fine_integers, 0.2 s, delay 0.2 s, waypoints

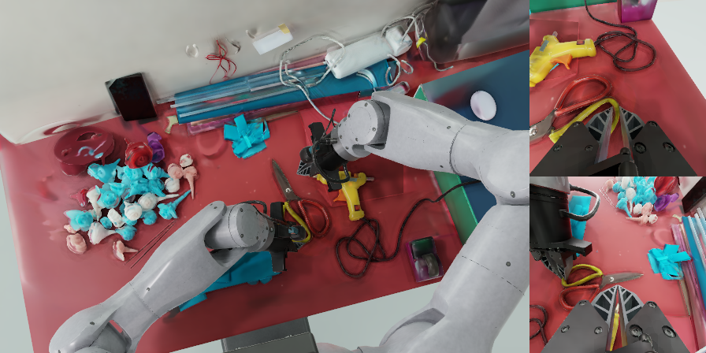R 383 -147 89, -2 53 -84, 100 3 0, 0. L 252 -115 11, -11 -56 -82, -98 19 0, 10. Camera 111 -6 1274, 23 -5 -97, -23 -97 0
38290,-14662,8935,-18654,-19302,-5412,0,25200,-11498,1094,16713,-20254,5258,992

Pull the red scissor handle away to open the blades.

38233,-14614,8962,-18750,-19298,-5355,0,25284,-11162,1957,17333,-19848,5445,0
